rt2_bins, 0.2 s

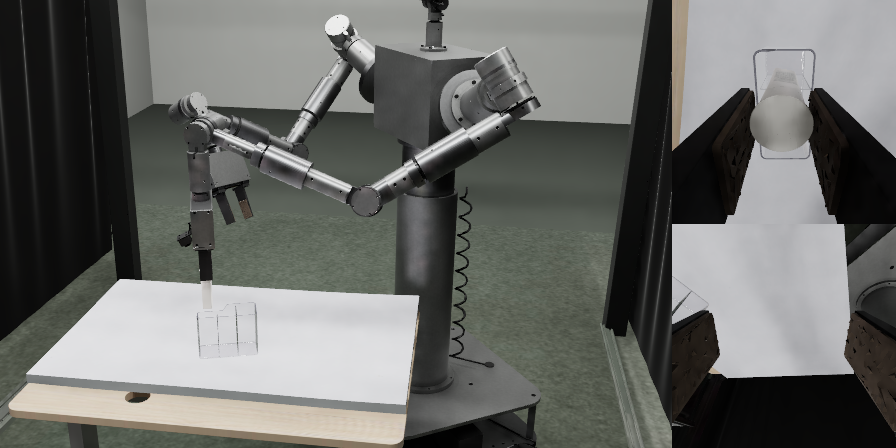R 512 -75 215, -19 42 -89, -78 -61 -12, 67. L 662 186 196, -1 0 -100, -24 -97 0, 25. Base. Camera 1019 1714 866, -37 -86 -34, -92 39 0

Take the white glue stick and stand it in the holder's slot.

0 128 128 128 128 128 128 36 129 126 126 128 128 128 193 128 128 128
